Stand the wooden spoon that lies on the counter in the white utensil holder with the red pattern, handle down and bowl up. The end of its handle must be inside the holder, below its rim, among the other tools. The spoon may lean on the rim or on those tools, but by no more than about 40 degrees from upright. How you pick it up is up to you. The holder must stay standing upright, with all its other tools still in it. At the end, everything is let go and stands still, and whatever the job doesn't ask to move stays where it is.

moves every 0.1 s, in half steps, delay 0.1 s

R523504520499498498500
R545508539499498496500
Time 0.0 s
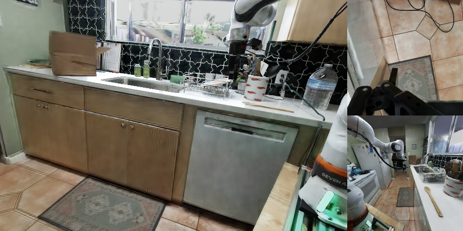C519 R574524460504599490451493413087e637439368

R548508542
R562510554500496494500
R566512562500494492500
R574512568499492490500
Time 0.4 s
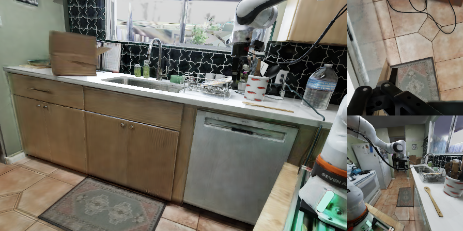C519 R580526465505599489450493413087e637439370

R558510556500494492500
R561512557499494490500
R563512558499492490500
R571514564498492488500
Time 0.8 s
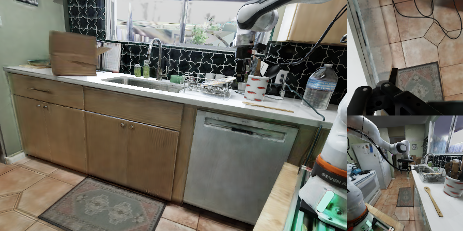C519 R589528473508599489452494413087e635440373

R560510553497494490500
R562512554497494490500
R565514558497492490500
R573516564498492488500
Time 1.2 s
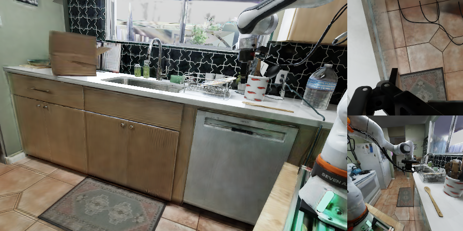C519 R597530481511599489453495412087e632440378

R562512553499494490500
R562516554499494490500
R564518560498492488500
R571520569498490488500
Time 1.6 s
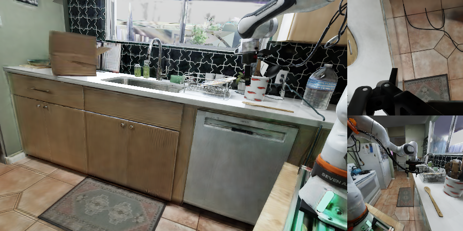C519 R607533488515598488455496411087e630442383

R559518558499492490500
R560522559499492490500
R563524563498492488500
R569526571500490487500
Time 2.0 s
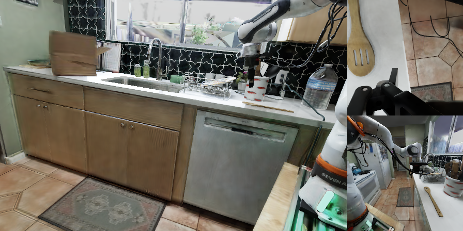C519 R615536495519597487457496410087e627444389

R558522560501492489500
R559526564501492489500
R561530565500490487500
R566532568500490487500
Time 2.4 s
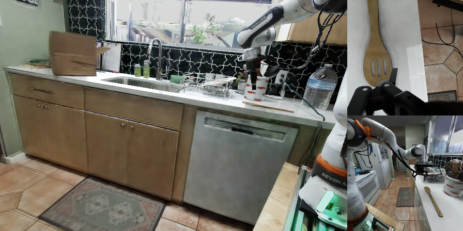C519 R623540502524596486459497409087e624447395

R558528560501492489500
R551528554502492491500
R543524548502492491500
R538520543500492494500
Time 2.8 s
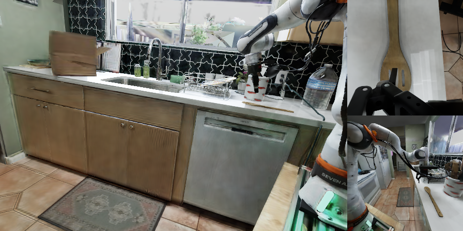C519 R631544509528595486461498408087e622450402

R534516538500494494500
R531514535501494496500
R523510529503496495500
R520508525
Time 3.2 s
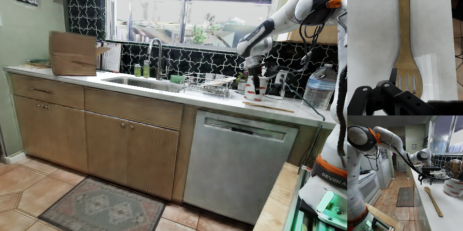C519 R635547513531594486463498407087e621452406

R517508522
R519510521
R521510523
R521510523
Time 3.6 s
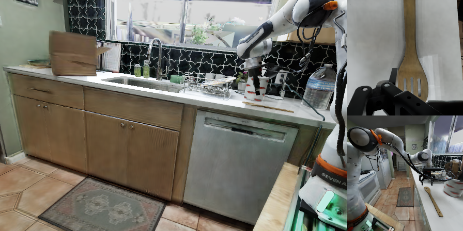C519 R636548514531594486463499407087e620454407

R516508520
R511506516
R508504512
R505502511
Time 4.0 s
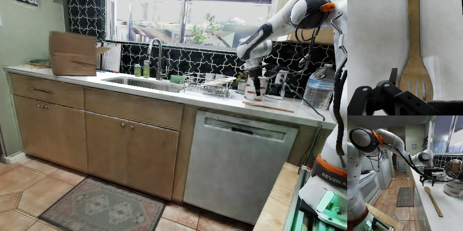C519 R638549516532594486463499407087e620454408

R505502511
R505502511
R507502508
R506502507
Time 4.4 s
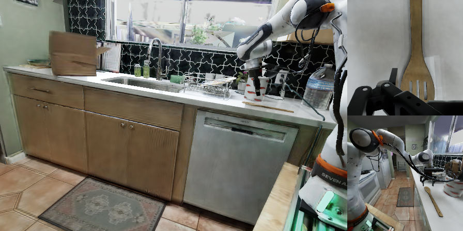C519 R638549516532594487463500407087e620454409

R503500503
hold
hold
hold
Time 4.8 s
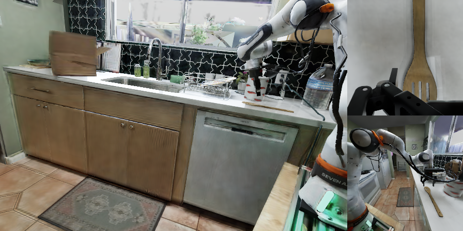C519 R639549517532594488464500407087e620455409

R504522505500498500492
R510546512498498501492
R502570514498498501493
R492584515
R484568509
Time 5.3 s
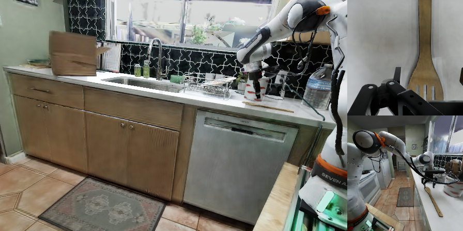C519 R640555519533594488465501406079e619457411

R466552510
R455534511
R455520511502504506500
R455512511502504506500
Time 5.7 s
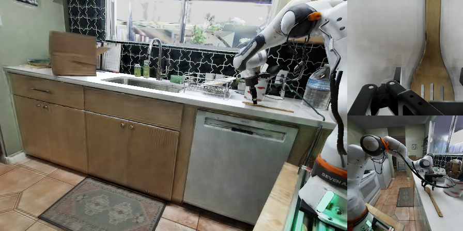C519 R638563521534593488467500406079e617460415

R459508510501506504500
R461506510501506504500
R466506504501506504500
R467504501501508504500
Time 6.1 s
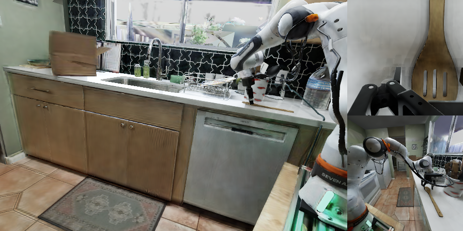C519 R633564523534594489468500405079e616462416

R468504499499508502500
R472502498499508502500
R475506495499508502500
R481510491497508503500
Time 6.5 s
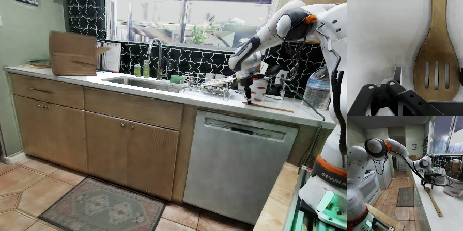C519 R631564524534594490468501405079e615463417

R482510489497508503500
R484506488497506503500
R484504490499506502460
R484502490499506502460
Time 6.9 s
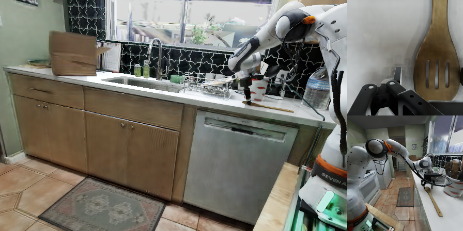C519 R631565525534594490468501405077e615463418

R484502490499506502460
R486502489499506502460
R486502489499506502460
R488502489497506503460
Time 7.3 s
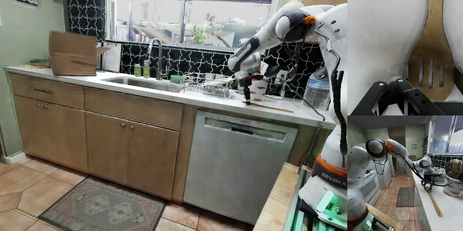C519 R630565525533594490467501406062e615463418

R493502490497504503460
R495502491
R500502494
R501502496
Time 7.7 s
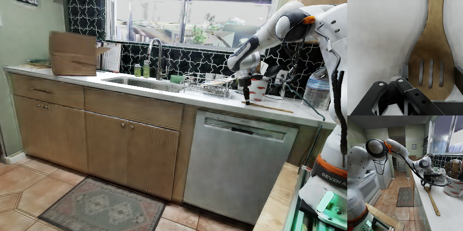C519 R629565524532594488465500406062e615463418

R501502496
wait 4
R503476495
R505452494
R507416496507508504490
R508384500516518510490
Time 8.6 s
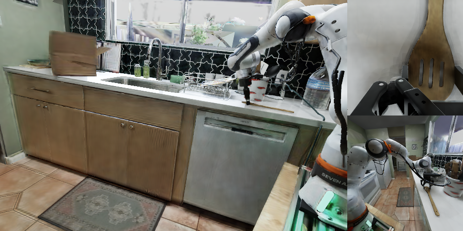C519 R629564522532594487464499407062e615463417

R513358500521528515490
R518348499524534518490
R523344499527538519490
R523346499529540521490
